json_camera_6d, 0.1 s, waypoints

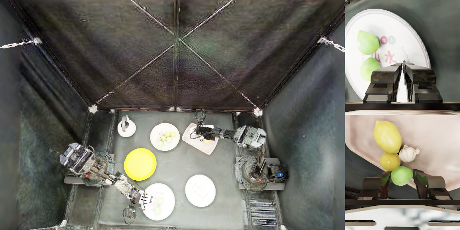R 203 108 1322, 20 8 98, -97 12 19, 42. L -137 498 1132, 41 60 69, -87 3 49, 0. Camera 1252, 0 -45 -89
{"right": {"position": [0.203, 0.108, 1.322], "rotation": [0.104, 0.989, -0.105, -0.974, 0.122, 0.189], "gripper": 0.042}, "left": {"position": [-0.137, 0.498, 1.132], "rotation": [-0.270, 0.801, -0.534, -0.873, 0.031, 0.487], "gripper": 0.000}}

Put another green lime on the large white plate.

{"right": {"position": [0.210, 0.092, 1.273], "rotation": [0.093, 0.991, -0.098, -0.976, 0.110, 0.186], "gripper": 0.000}, "left": {"position": [-0.143, 0.497, 1.140], "rotation": [-0.264, 0.804, -0.532, -0.888, 0.012, 0.460], "gripper": 0.000}}
